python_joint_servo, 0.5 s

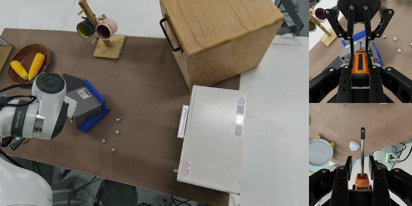R joints 21 -12 11 -128 48 122 53, 367 38 246, -14 62 -77, -71 -60 -36, 31. L joints -19 -41 -14 -146 138 200 -120, 324 66 277, 69 -50 -53, -71 -61 -36, 25. Camera 254 -572 924, 31 24 -92, 20 -96 -18
right.servo_j([0.372, -0.210, 0.200, -2.229, 0.838, 2.123, 0.931])
right.gripper.move(0.031)
left.servo_j([-0.338, -0.720, -0.238, -2.540, 2.409, 3.494, -2.090])
left.gripper.move(0.025)

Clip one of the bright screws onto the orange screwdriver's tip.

right.servo_j([0.355, -0.291, 0.166, -2.279, 0.760, 2.064, 0.943])
left.servo_j([-0.338, -0.723, -0.238, -2.541, 2.409, 3.494, -2.091])
left.gripper.move(0.000)
